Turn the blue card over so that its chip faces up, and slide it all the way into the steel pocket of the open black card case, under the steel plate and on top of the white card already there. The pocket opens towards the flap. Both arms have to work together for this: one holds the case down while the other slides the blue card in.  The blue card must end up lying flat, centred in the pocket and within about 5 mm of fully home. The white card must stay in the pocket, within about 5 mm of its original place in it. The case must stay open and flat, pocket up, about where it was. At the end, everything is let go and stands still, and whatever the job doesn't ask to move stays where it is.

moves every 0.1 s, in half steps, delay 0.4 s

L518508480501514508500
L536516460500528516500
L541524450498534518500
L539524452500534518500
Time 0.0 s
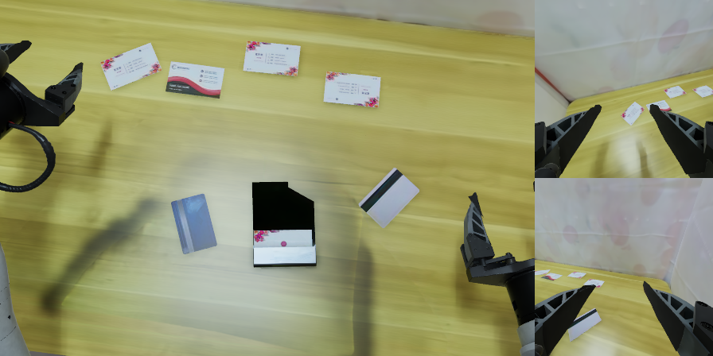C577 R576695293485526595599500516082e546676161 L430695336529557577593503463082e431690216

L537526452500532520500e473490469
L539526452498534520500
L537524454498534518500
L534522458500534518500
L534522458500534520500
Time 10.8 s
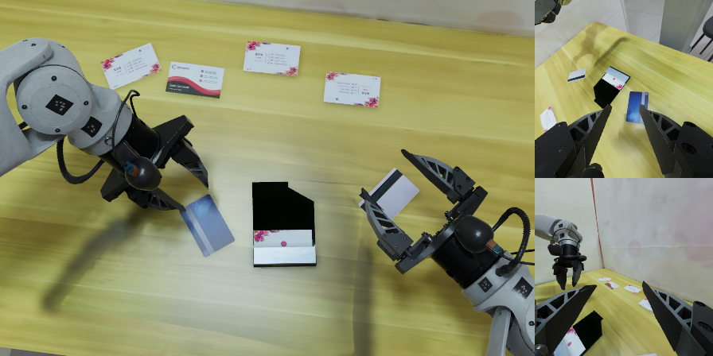C577 R537695299431507572573507568079e559682175 L477717292555577468427527437049e389642259

L497526490517504526507
L505528485519508528512
L505528487519506530509
L505530489519506530512
L505532489519508528509
L505532489517508528505
L505528491515506525500
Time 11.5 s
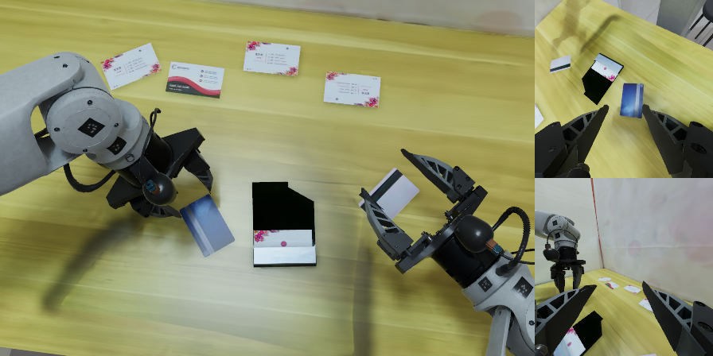C577 R537695299431507572573507568079e559682175 L476724291536591479421517441063e391642261

L505522493512506517500
L504518496509506513500
L504514498507504511500
L504512498505502510500
L502510498505502510500
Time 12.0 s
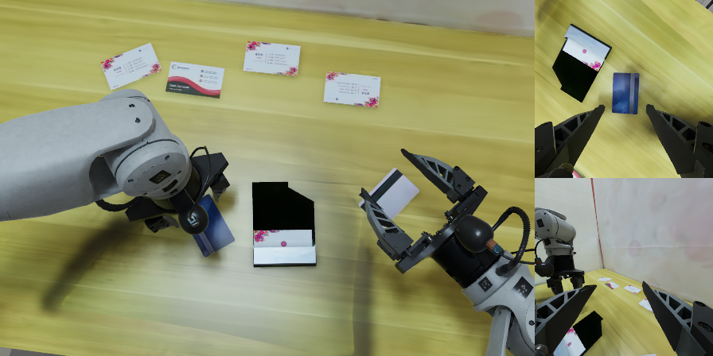C577 R537695299431507572573507568079e559682175 L476732290513599492416506446071e397644267

L500512500507502509500
L502512500507502507500
L500510498505502508500
L500504498e511490513
Le505488510
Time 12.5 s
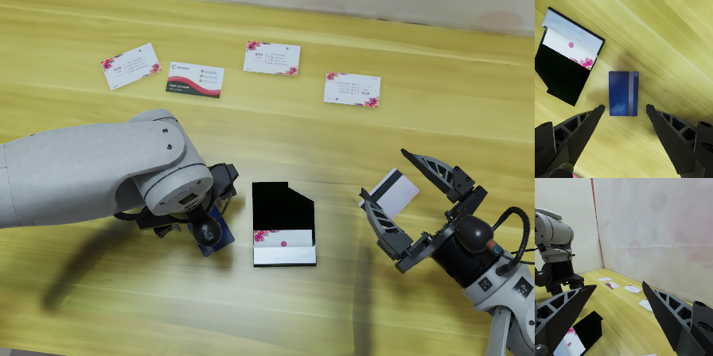C577 R537695299431507572573507568079e559682175 L476736290503600498415502448071e402645269

L501498506
hold
hold
hold
hold
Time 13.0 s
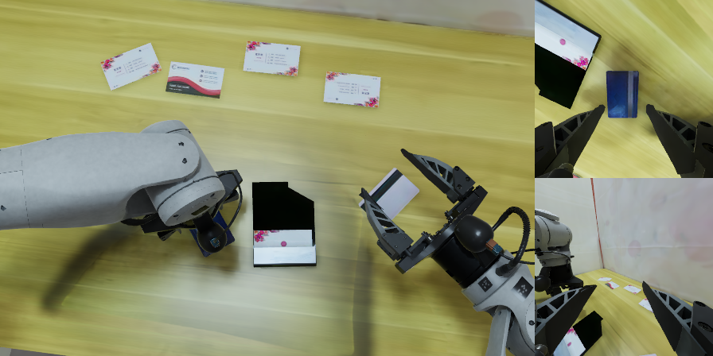C577 R537695299431507572573507568079e559682175 L476737289500600500414500448071e404645271

L500504502
L498508504
L498506502
L500510500
L500514498498502498500
L500512496
L497510494e503492506
L498510496e505492508
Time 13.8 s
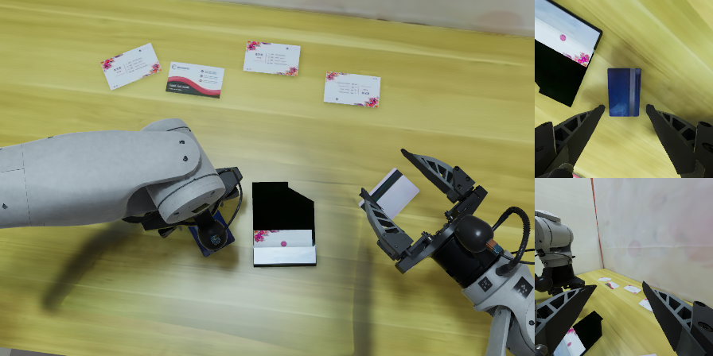C577 R537695299431507572573507568079e559682175 L476738290500600501415500448071e404645271

L498506502
L500506502
L500508500
L500500500
hold
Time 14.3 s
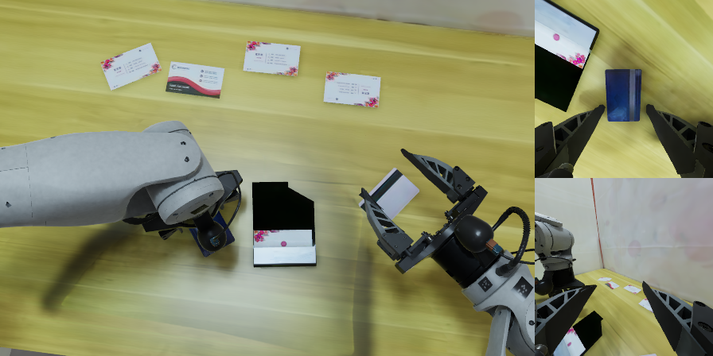C577 R537695299431507572573507568079e559682175 L476740290501600499414500449071e405645272

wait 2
L500502500500500500488
L500502500500500500487
L500502500500500500481
L500502500500500500487
L500502500500500500494
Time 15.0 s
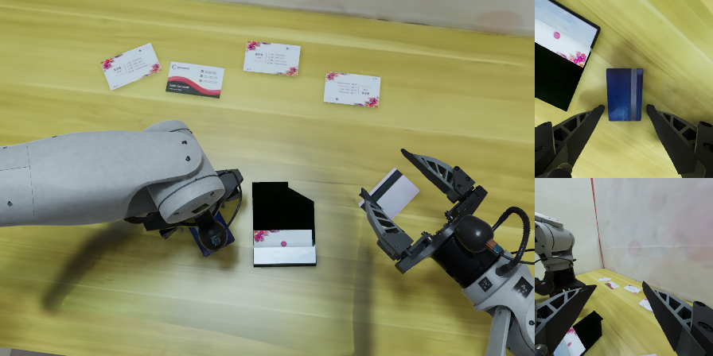C577 R537695299431507572573507568079e559682175 L476741290501600500414500449067e405645272

L500502498
L500502498
L500502500
L500502500500500500506
L500502498
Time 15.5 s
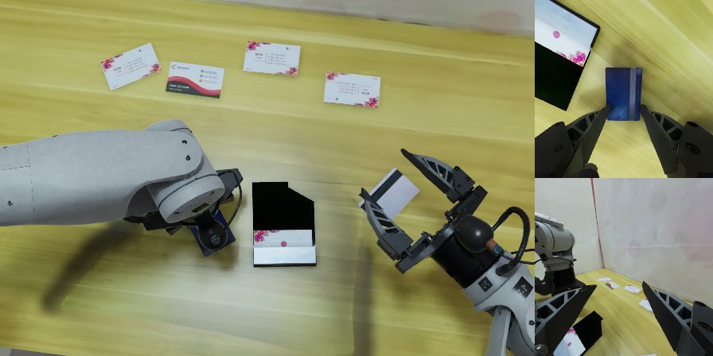C577 R537695299431507572573507568079e559682175 L476741290500600500414500449053e405645272

L500502498
L500502500
L500492500
L500482498
L500484500
L500492504
L500496502
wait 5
R494500501502494502493 L500480500
R488500499502490504493 L500462500
R486500501502488504500 L502460504493494487500
R486500503504488502500 L502466502485490475500
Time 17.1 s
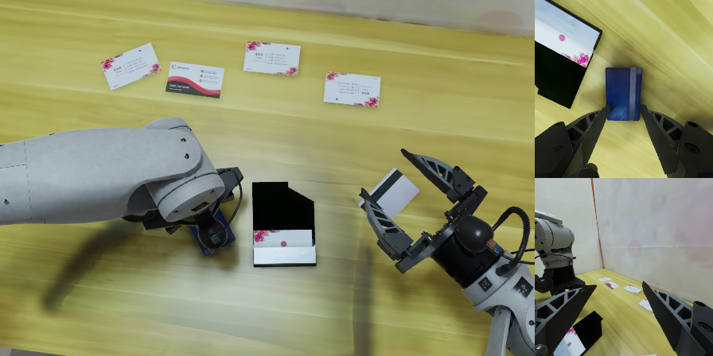C577 R537695299431507572573507568079e559682176 L476739290500600500414500449053e404644272

R486500505504488502500 L496470504483486472500
R484500504502488504500 L500472500483486472500
R484498502502488504500 L500474504483484472500
R484498502504488504500 L500476504481484472500
R482500504504488504500 L501478506481486474500
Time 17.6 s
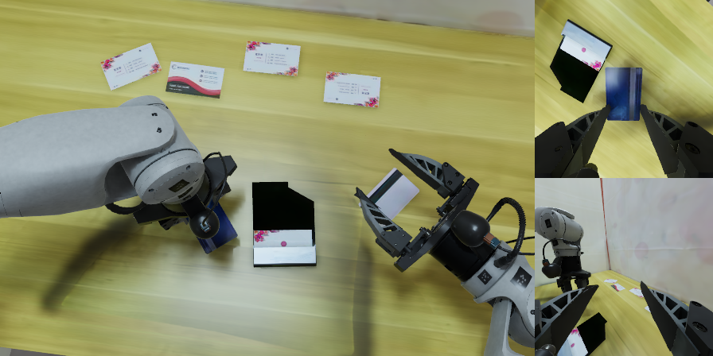C577 R533695299424503564564507576073e562683180 L478729290515598490417508444053e398641269

R482500504502488504500 L503478506481486474500
R482498504502486504500 L505478508481484472500
R482498504504486504500e525496526 L505478508481484472500
R482498504504488504500e529494523 L505478508481486474500
R480502502502488502500 L507480507483486474500
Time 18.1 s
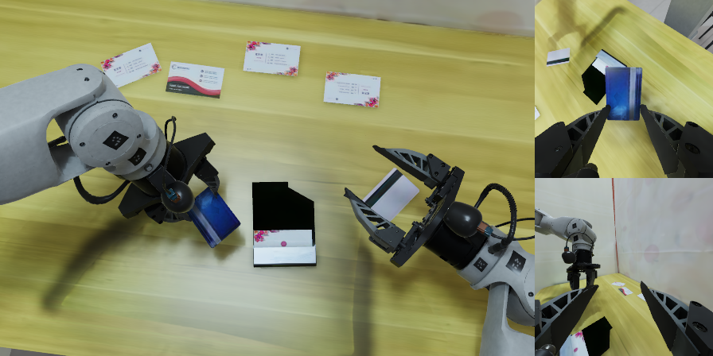C577 R529695299417498555555507583073e565684186 L480721290542588478428517432053e390640262

R480500502502488502500 L511480509483486472500
R480498504502488504500 L511482507481486472500
R480498504502488504500e521494530 L511482509481486472500
R478498504504488504500e527492529 L513482507481486472500
R478502502504486502500 L515484509479486474500
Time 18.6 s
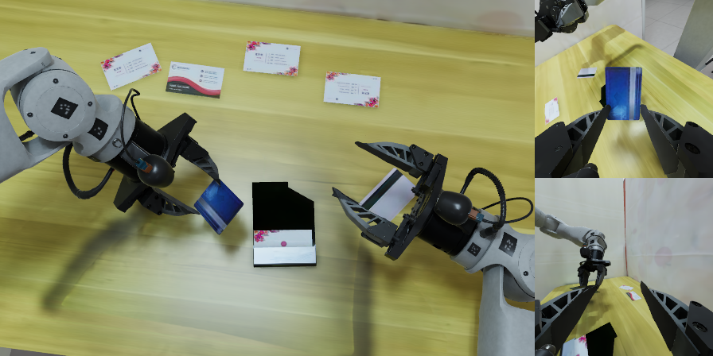C577 R524694299411494546546505589073e569684192 L482714292564571471441522422053e388641258

R476500502502486504500 L517484508479486474500e509534491
R478496504502488504500 L519484508481486472500e511536491
R476496504502488504500e517492532 L521486506481486470500
R476496504504488504500e524488534 L521488506481488472500
R476502502504486502500 L521486510481488472500
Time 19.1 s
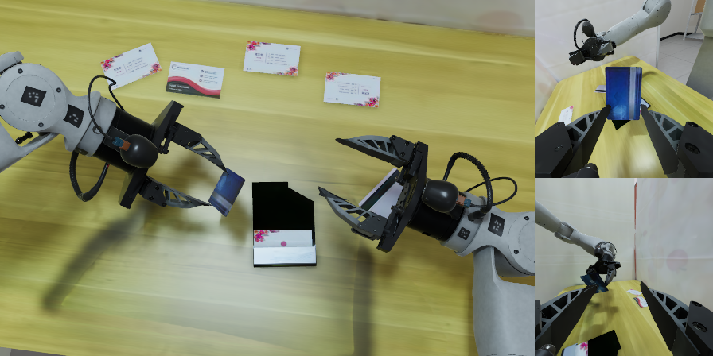C577 R519694300406490534534503594073e572684201 L487707295585544471459521411053e388645256

R474500503502486504500 L523486510479488472500
R474496505502488504500 L525488509479488472500
R476496504502490504500e513490533 L525490509483488474500
R480498504502492504500e519486530 L521492508486490479500
R484504500502492500500 L517494504486492483500
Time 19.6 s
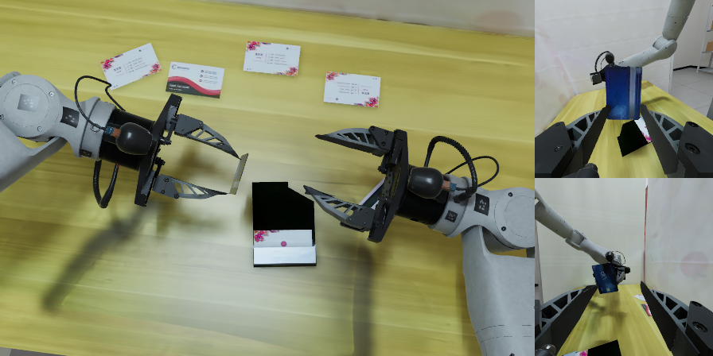C577 R513693300403486522522501598073e574682209 L492701298596514477475514404053e392653255

R490500501 L510498501493496491500
R492498503500496502500 L508502499495498492500
R490500501500494502500e516488518 L509498505495496490500
R488498501e520484520 L510500503493496491500
R490502499502496498500 L510498503493496491500
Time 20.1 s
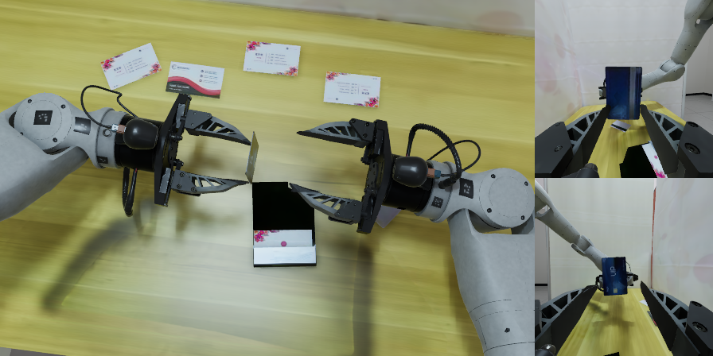C577 R508693301403484515515500599073e576681215 L497697300599495484484506401053e396659255

R490500499502494500500 L510498503493494491500e511522489
R490498503 L508498503493496491500e511522489
R492498503e507492511 L504504500495498494500
R496500500e509492507 L502504500
L500504498
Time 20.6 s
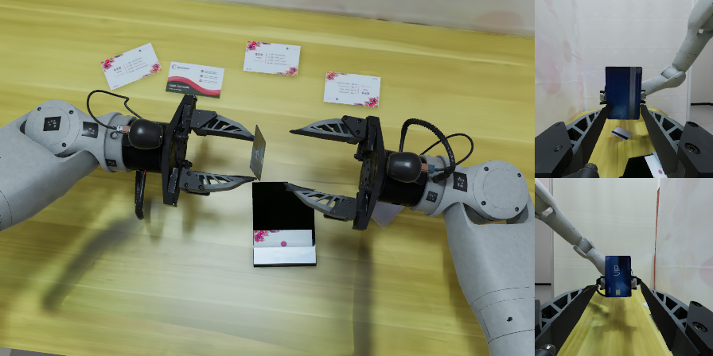C577 R506693301402483511511499599072e578679219 L499695302598485488489502401053e399662254

hold
hold
hold
hold
hold
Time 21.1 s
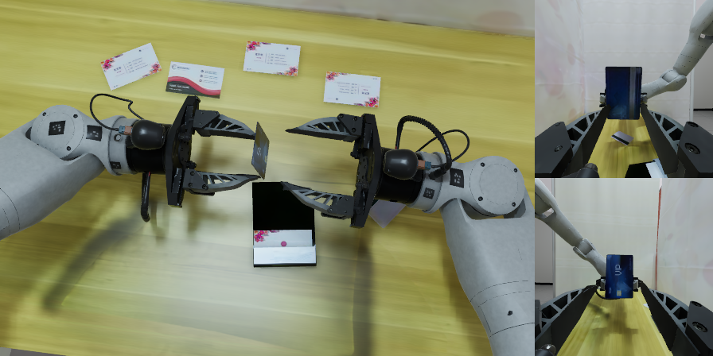C577 R505693301402483510510499599072e578679220 L500696301598482490489500401053e400664253

hold
R486494501
R476492500502500502500
R472490497
R478492498
R484496498e511490509
R486500497500498500495e513488509
R488500497500498498495
R486496501
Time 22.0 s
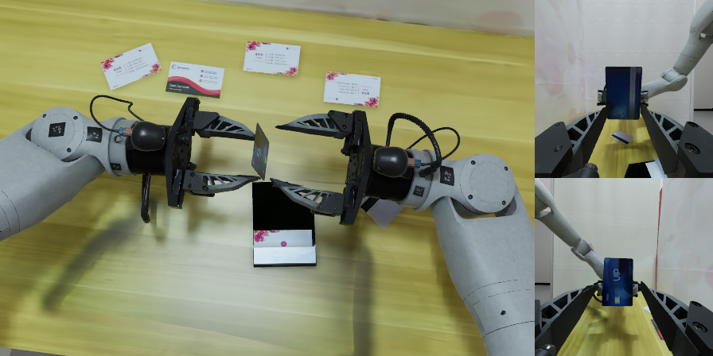C577 R501691302402482510511498599073e578679221 L500696301598482490489500401053e400664253

R488498499
R490500499500498500495
R490498499500498500495
R494500499500500500482e507494505
R496500498500500500484e508494503
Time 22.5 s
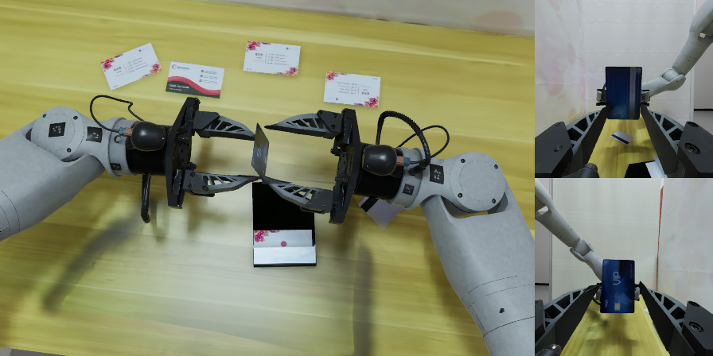C577 R498690302402482510511498599068e579678222 L500696301598482490489500401053e400664253

R500500498500498500492
R500500500
hold
hold
R500500500500500500506
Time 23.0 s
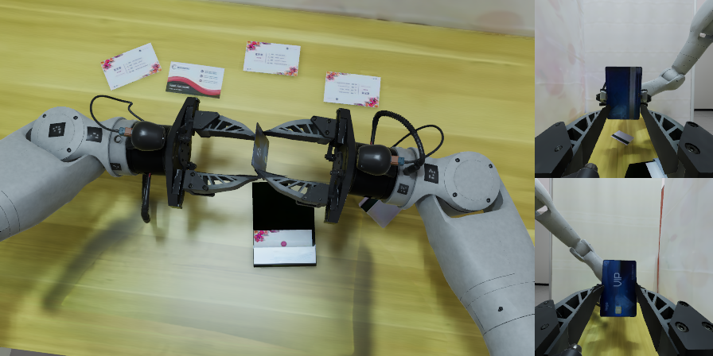C577 R497690302402482510510498599052e579677222 L500696302598482490490500401053e400664253

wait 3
L500500500500500500515
L500500500500500500515
L500500502500500500509
hold
hold
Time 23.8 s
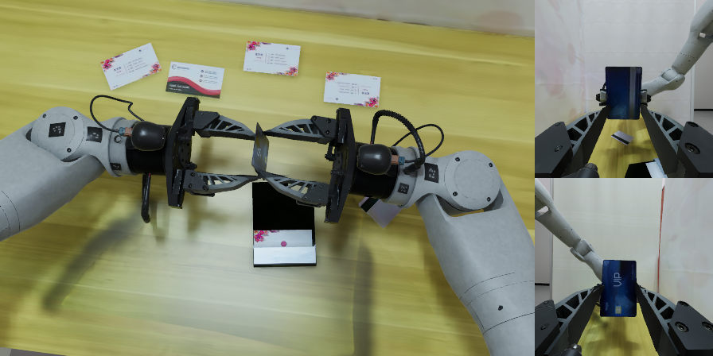C577 R497690302402482509510498599052e579677223 L500696301598482490489500401057e400664253

hold
L486502503
L472504505
R507522489500500484500 L458510502499494510492
R516542480499498468500 L454516499498490520492
R521546474498496462500 L454520487498490524487
R517546474498496464500 L462522478498490522491
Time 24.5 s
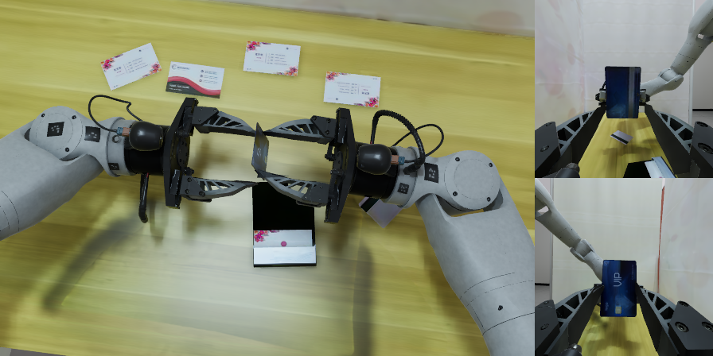C577 R497690302402482509510498599052e580677222 L498696302598482489489500401066e399663253

R515544474498496464500 L468526467496490523487
R516544476498496464500 L474528462496490524491
R514542478500496464500 L481530456496492523486
R514540480500496464500 L487532453496492523490
R512538481498496464500 L495536448496490523486
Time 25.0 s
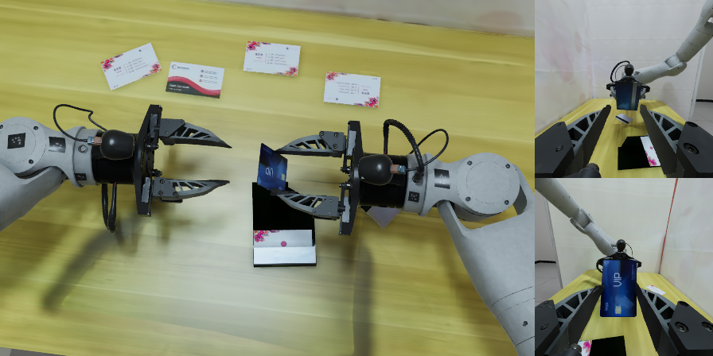C577 R502703297401514508507497600052e588671219 L488701299600502499500498400047e387655246

R512538485498496464500 L497536448496490523491
R510538485500494464500 L502538445496492523487
R509536487500496464500 L507538447496490523490
R507534487498496464500 L513540448496490521487e491496475
R507534487498494464500 L517542450496492521491e496504478
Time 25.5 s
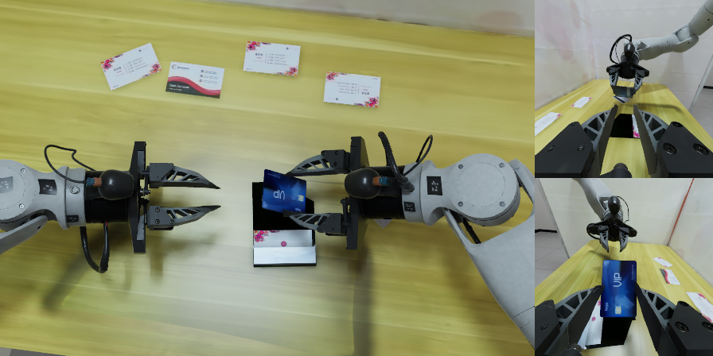C577 R506715292412547505504497600052e594665219 L486710289597523509510496401026e379647239

R505534491498494464500 L522542456496490521486
R499532492498496464500 L526540461496490521491
R495514494500496480500 L519522472497496510500
R495512494500496484500 L522518480499498508500
R504522496500498478500 L521528488499494514500
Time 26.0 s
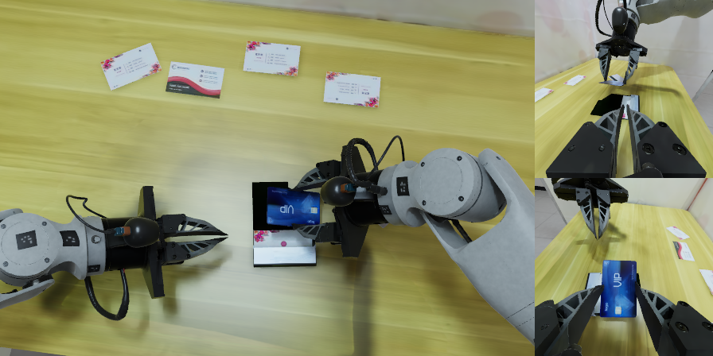C577 R509726290434575501500498600052e595663222 L488722278588544518521498402000e377645234

R495518492500496480500 L526522481497496510500
R496508496501496488500 L515510488
R496506498499498492500 L514510495498498504500
R500510498499498488500 L512514499499496506500
R498510498499498488500 L516510494498498504500
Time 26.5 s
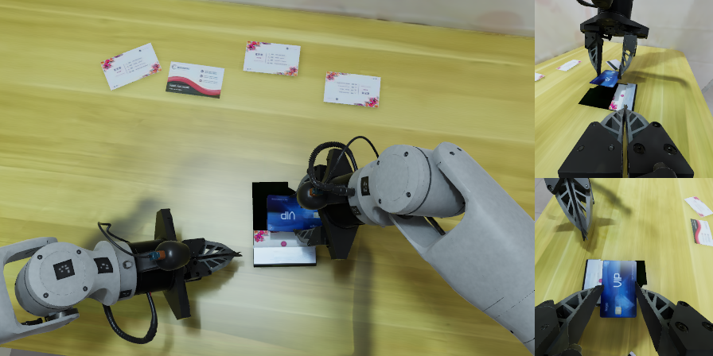C577 R510731289449586500498499600052e593663228 L493728274582554521526499403000e378648234

R498506498499498492500 L512510495500498504500
R500506498499498492500 L512508497500498504500
R502508500499500492500 L512508495498498504500
R500508500499500492500e490508505 L512508497498498504500
R500508498499498492500 L512508497498498504500
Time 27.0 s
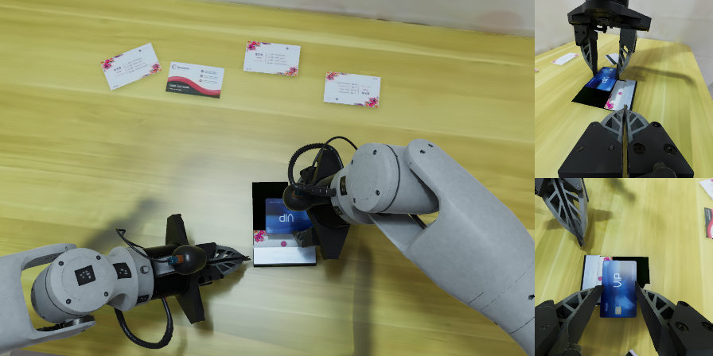C577 R510734289459591499496500600052e590664232 L495732274578558523529500404000e381652235

R496504496 L508502497
L504498498
hold
hold
R496502500 L504500500
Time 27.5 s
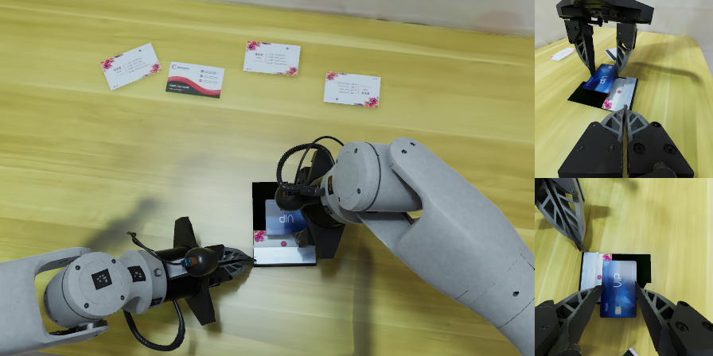C577 R510735289465594498496501600052e588665234 L497734274575562524530500405000e382655235

R492504499 L508502501
R490504499 L510504503
R490506499 L509506505
R490508499 L507506505
R490508497 L507506505
R492510497 L504508504
